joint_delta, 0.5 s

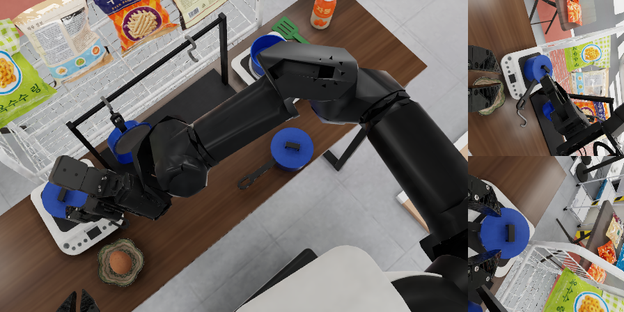R joints 95 -167 -74 -89 -117 16 -43, 549 146 146, 59 39 -70, 55 -83 0, 49. L joints 112 68 85 -151 79 16 15, 366 241 208, 73 -37 -58, -45 -89 0, 13. Camera 174 47 1040, 24 -21 -95, -66 -75 0

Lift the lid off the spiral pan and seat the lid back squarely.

R510477506548512501531501 L500500500500500500500501
